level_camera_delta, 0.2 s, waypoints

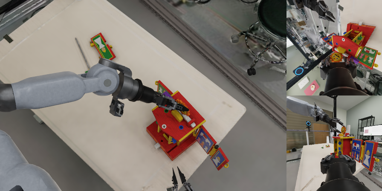R 111 1212 281, -24 9 97, 97 0 24, 16. L 125 1081 458, 82 57 -6, -44 70 56, 64. Camera 1335, 0 91 42, 100 0 0

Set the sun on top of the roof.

R500500500500500500499 L500501500501500500514
